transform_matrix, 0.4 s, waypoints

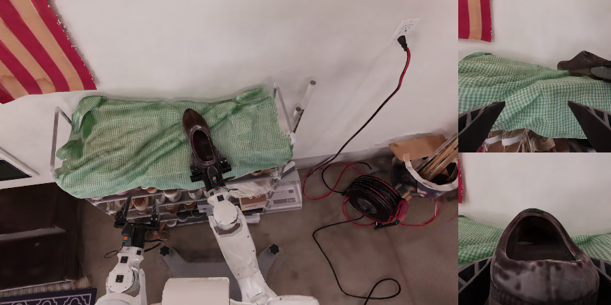R 538 20 309, 95 30 1, 30 -95 1, 74. L 368 231 283, 100 -9 2, -10 -99 3, 88. Camera 54 -48 1237, 46 -2 -89, -2 -100 1
right matrix: -0.016 0.302 0.953 0.538 0.004 -0.953 0.302 0.020 1.000 0.009 0.014 0.309; gripper: 0.074
left matrix: -0.021 -0.096 0.995 0.368 0.036 -0.995 -0.095 0.231 0.999 0.034 0.024 0.283; gripper: 0.088

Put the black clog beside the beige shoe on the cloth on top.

right matrix: -0.016 0.302 0.953 0.538 0.004 -0.953 0.302 0.019 1.000 0.009 0.014 0.310; gripper: 0.088
